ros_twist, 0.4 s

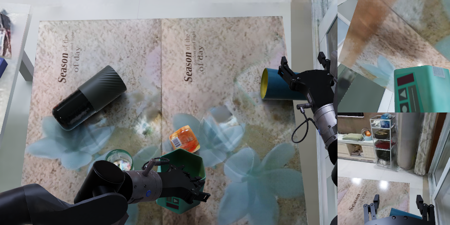R 567 -228 257, 94 14 -30, 15 -99 -2, 71. L 347 -17 142, 21 -67 -71, 76 57 -31, 3. Camera 121 43 1077, 38 0 -93, 0 -100 0

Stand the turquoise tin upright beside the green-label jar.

right_twist: {linear: {x: 0.000, y: 0.000, z: 0.000}, angular: {x: 0.00, y: 0.00, z: 0.00}}
right_gripper: {position: 0.071}
left_twist: {linear: {x: -0.001, y: 0.064, z: -0.012}, angular: {x: -0.18, y: -0.63, z: -0.21}}
left_gripper: {position: 0.000}
